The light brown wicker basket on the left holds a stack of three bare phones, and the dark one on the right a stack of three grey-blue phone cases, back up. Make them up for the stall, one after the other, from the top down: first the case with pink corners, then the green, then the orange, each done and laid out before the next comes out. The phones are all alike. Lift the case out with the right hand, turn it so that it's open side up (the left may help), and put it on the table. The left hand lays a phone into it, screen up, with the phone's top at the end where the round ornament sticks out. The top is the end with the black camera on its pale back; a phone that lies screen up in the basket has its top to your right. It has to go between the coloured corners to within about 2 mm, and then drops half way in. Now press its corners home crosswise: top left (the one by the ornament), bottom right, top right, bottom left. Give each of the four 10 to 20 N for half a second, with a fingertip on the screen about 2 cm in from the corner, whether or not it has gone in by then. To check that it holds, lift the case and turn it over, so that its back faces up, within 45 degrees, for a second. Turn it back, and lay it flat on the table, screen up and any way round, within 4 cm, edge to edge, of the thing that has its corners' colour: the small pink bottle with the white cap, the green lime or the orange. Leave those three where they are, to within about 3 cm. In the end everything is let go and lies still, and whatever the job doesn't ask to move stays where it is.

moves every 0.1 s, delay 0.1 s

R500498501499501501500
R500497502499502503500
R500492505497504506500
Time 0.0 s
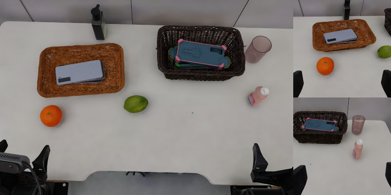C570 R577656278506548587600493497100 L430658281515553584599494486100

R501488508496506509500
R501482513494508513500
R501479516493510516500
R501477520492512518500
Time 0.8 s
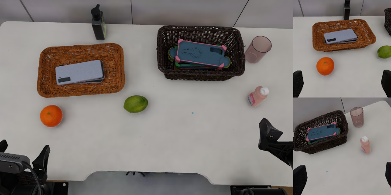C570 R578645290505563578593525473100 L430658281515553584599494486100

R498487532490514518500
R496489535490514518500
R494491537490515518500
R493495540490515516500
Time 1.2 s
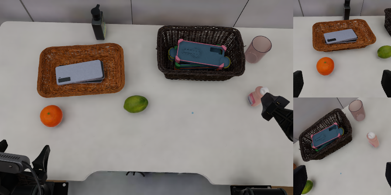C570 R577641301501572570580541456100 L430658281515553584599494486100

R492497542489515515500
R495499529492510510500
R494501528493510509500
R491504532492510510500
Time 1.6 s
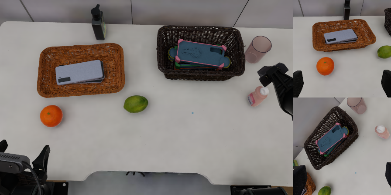C570 R575640313499578563567547442100 L430658281515553584599494486100

R492503528493509508500
R490506530492510508500
R488510533491511509500
R490508528492510508500
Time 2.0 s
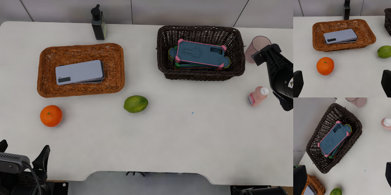C570 R572643324497583555554548431100 L430658281515553584599494486100

R489512529492511507500
R487514531491511508500
R488514529492510507500
R487517529492511507500
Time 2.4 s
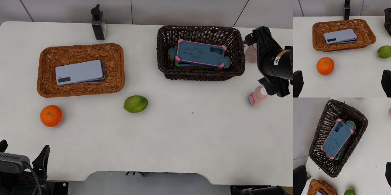C570 R568648334495588548539546420100 L430658281515553584599494486100

R484520529491512507500
R484519528492512507500
R484523527491512506500
R483525527491512506500
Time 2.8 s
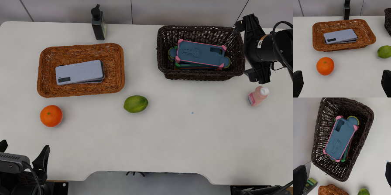C570 R564655343494591541525541412100 L430658281515553584599494486100

R483525526491512505500
R482528524491512505500
R482530523491512505500
R482531522491513504500
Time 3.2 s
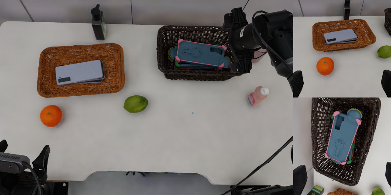C570 R559664352494594533510534406100 L430658281515553584599494486100

R481533521491513504500
R482532518492512503500
R484529515493511503500
R489521511494508502500
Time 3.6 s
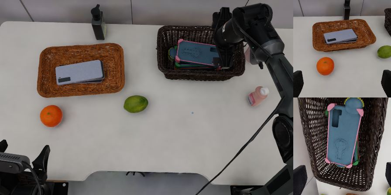C570 R553675359494596526495526404100 L430658281515553584599494486100

R491517509495507501500
R492515507496506501500
R492514505496505501500
R493513504497504501500
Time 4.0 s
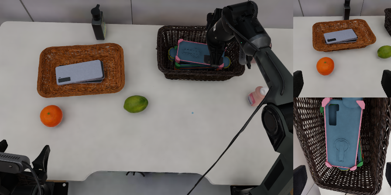C570 R551681362493597523488522403100 L430658281515553584599494486100

R494510503497503500500
R495508503498502500500
R495507503498502500500
R496508503497502500500
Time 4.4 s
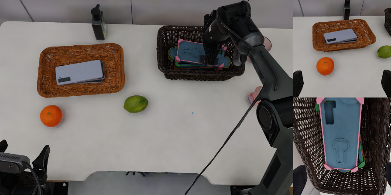C570 R549684363493597522485520403100 L430658281515553584599494486100

R496508503497503500500
R497506501498502500500
R498504499
R498502499
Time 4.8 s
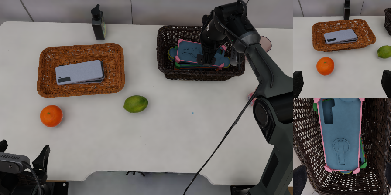C570 R548686364494598521482519404100 L430658281515553584599494486100

R499502499
R499502498
R499502498
R499502499
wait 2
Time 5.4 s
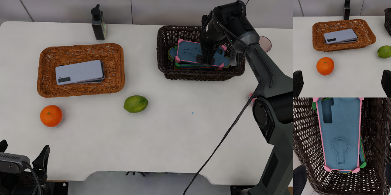C570 R548686364494598520482519403100 L430658281515553584599494486100

hold
hold
hold
hold
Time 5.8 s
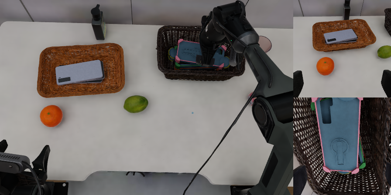C570 R548686364494598520482518403100 L430658281515553584599494486100

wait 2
R499506503499500499500
R498512506498499498500
R495524510497498497500
R495533513496498496500
R496531512496498496500
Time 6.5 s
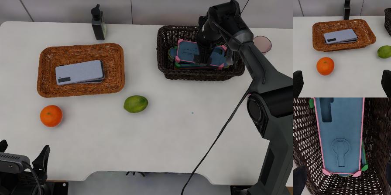C570 R546693367495598517483516403100 L430658281515553584599494486100

R497529510496498496500
R499524508497499497500
R499521506498499497500
R500517505498499497500
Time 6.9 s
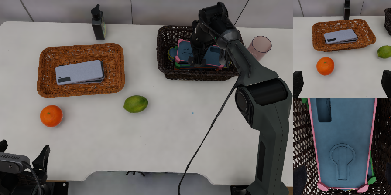C570 R545702370498599512485512402100 L430658281515553584599494486100

R500514505
R501510504
R501509503499500499500
R502508503
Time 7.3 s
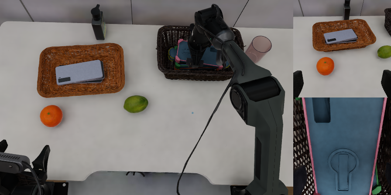C570 R544707371499599510486510402100 L430658281515553584599494486100

R502508503499500499500
R502508502
R502507502
R503504501
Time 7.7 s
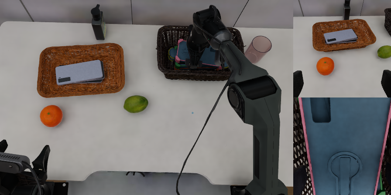C570 R544710371499600509486509401100 L430658281515553584599494486100

R503501501
R503500502
R503500502
R503500502
R503500502
R502500501
R502500501
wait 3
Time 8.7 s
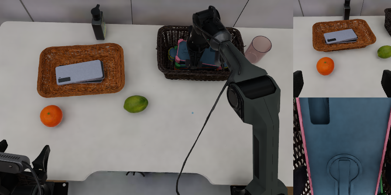C570 R544710371500600509486509401100 L430658281515553584599494486100

R501500500499500499460
R500500499499500499460
R500500500500500500460
R500500500500500500460
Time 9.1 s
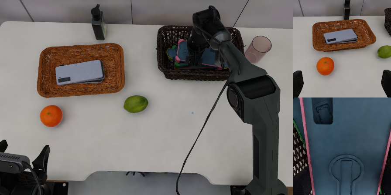C570 R545710372500600509486509401080 L430658281515553584599494486100

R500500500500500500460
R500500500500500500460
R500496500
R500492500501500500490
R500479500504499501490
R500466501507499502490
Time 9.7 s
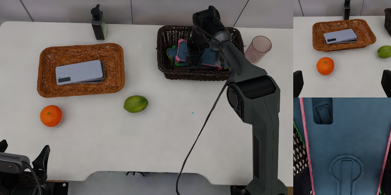C570 R545709372500600509486509401080 L430658281515553584599494486100

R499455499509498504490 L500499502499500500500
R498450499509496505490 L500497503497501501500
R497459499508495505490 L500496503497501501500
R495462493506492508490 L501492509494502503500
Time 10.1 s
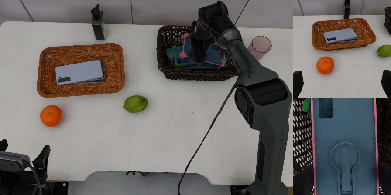C570 R545695371497598518488517402063 L430658281515555582599494486100

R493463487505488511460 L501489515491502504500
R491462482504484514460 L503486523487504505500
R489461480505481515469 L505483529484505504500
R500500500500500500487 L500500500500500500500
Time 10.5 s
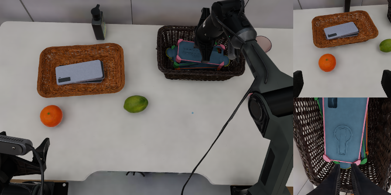C570 R543684366482596520500520402000 L430655287514567573598498483100

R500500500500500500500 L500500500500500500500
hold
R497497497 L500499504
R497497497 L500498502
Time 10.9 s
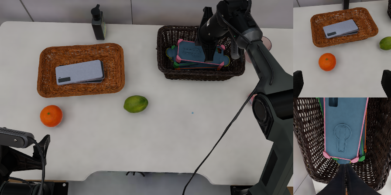C570 R544685367483597520499520402000 L430655287514567573598498483100

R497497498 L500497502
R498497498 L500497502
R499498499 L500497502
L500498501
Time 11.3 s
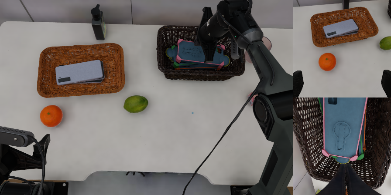C570 R544684366482596520499520402000 L430655287514567573598498483100

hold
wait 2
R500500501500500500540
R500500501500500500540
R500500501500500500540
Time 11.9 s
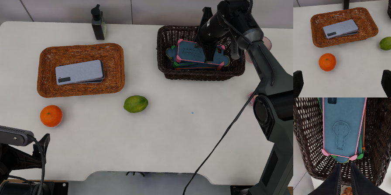C570 R544684366482596519500520402031 L430655287514567573598498483100

R500500501500500500540
R500499501500500500540
R500499501500500500539
R499500500500500500523
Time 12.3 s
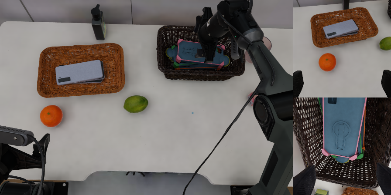C570 R544684366482596520500520402091 L430655287514567573598498483100

R500500500500500500508
R500500500
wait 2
R500507503499501499500
R500514506498503498500
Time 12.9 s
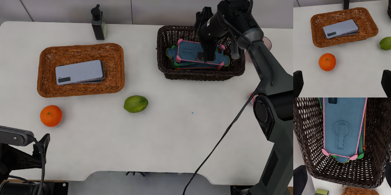C570 R544684366482596520500520402099 L430655287514567573598498483100

R500528509496505497500
R500539511493507496500
R501539510493507495500
R500537508494506495500
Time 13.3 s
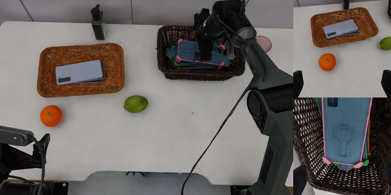C570 R544693371485598516494516401099 L430655287514567573598498483100

R499532505495504496500
R499527504496503496500
R499523503496502497500
R499520502497502497500
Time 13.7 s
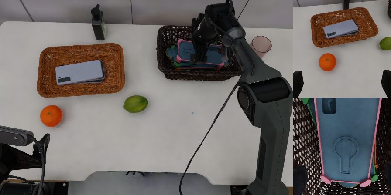C570 R544702373489599513490512401099 L430655287514567573598498483100

R499516500497502497500
R499514499497501497500
R498512499498501498500
R498512499498500498500
